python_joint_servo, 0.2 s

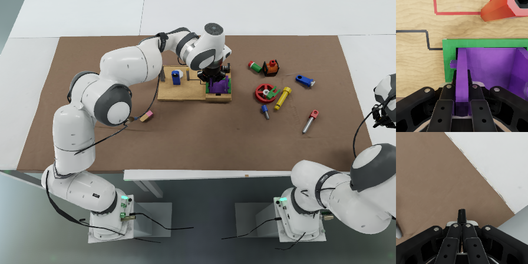R joints -27 -28 -20 -148 -11 121 6, 267 -706 142, 0 1 -100, -70 -72 -1, 0. L joints -28 34 -25 -87 18 119 -50, 534 -40 64, 2 0 -100, -3 -100 0, 11. Camera -179 1 1049, 42 2 -91, 0 -100 -2
right.servo_j([-0.478, -0.493, -0.348, -2.588, -0.192, 2.119, 0.102])
right.gripper.move(0.000)
left.servo_j([-0.482, 0.592, -0.445, -1.513, 0.315, 2.079, -0.872])
left.gripper.move(0.011)

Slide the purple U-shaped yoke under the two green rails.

left.servo_j([-0.484, 0.583, -0.440, -1.533, 0.332, 2.114, -0.884])
left.gripper.move(0.000)
